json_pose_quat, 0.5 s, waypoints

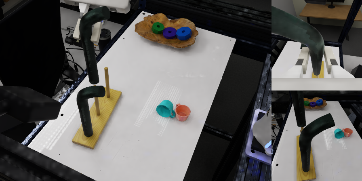R 622 204 393, -14 83 -55, 99 16 -1, 35. Camera 229 709 870, 28 -60 -75, -90 -43 0
{"arm": {"position": [0.622, 0.204, 0.393], "rotation": [0.366, -0.571, -0.669, -0.306], "gripper": 0.035}}

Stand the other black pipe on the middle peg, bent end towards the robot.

{"arm": {"position": [0.623, 0.204, 0.260], "rotation": [0.364, -0.571, -0.669, -0.307], "gripper": 0.000}}
